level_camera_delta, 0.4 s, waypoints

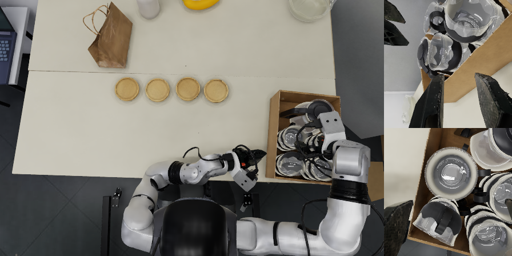R 330 691 84, -7 95 31, 99 3 15, 82. L 193 729 45, 90 40 16, -29 84 -46, 26. Camera 896, -1 98 18, 100 1 0

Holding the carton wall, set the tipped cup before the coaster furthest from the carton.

R497488510507500502500 L551491482512517518499
